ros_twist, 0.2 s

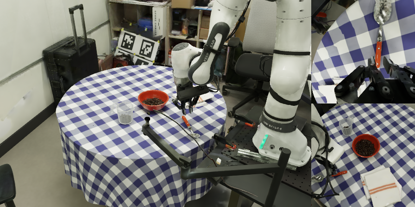R 389 42 72, -9 -13 -99, 56 81 -16, 22. Camera -197 1018 855, 52 -65 -55, -78 -62 0

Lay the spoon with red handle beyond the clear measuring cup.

twist: {linear: {x: 0.003, y: 0.001, z: -0.047}, angular: {x: 0.00, y: 0.00, z: 0.00}}
gripper: {position: 0.040}
